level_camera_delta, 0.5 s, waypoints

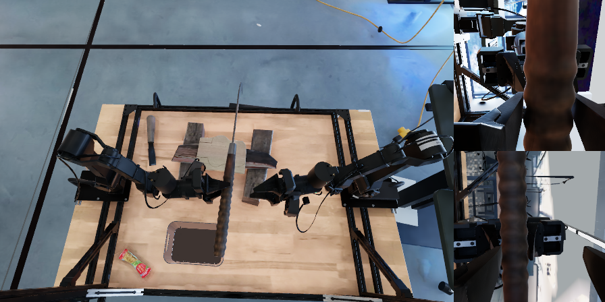R 80 758 218, -98 -8 -18, 8 -100 -1, 60. L 0 780 241, 99 -13 1, -13 -99 -1, 34. Camera 1027, 0 91 42, 100 0 0

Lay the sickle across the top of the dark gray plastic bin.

R567434507498500477501 L498517473518515517466
